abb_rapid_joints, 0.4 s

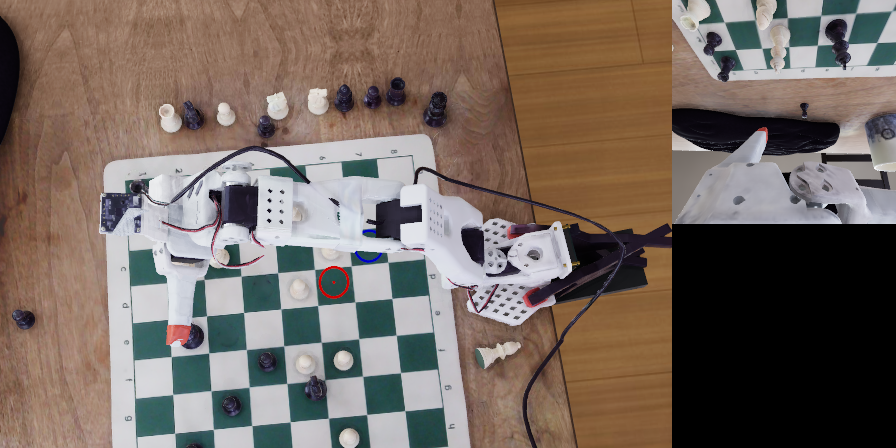R joints 11 28 -43 68 94, 322 -60 139, 59 -14 -79, 18 98 -4, 114. Camera 197 206 1074, -5 -26 -96, -98 19 0
MoveAbsJ [10.8,27.9,-42.9,68.4,94.0], vmax, fine, tool0;
g_MoveTo 113.8;

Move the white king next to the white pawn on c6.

MoveAbsJ [11.5,37.0,-51.8,80.5,94.1], vmax, fine, tool0;
